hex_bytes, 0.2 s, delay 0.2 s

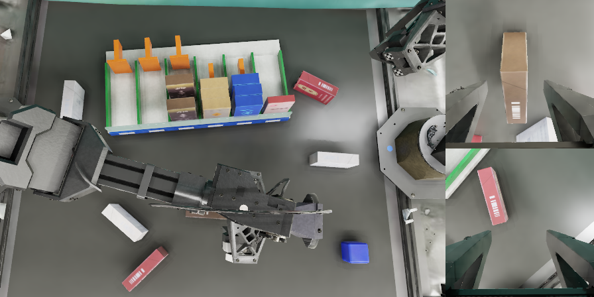R 294 462 288, -32 90 30, 67 0 74, 43. L 34 603 -2, -27 96 3, -7 1 -100, 42. Camera 677, 4 98 21, 100 -4 0

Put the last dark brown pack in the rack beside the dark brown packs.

8008008008008008003EA8087F98008008008003E7
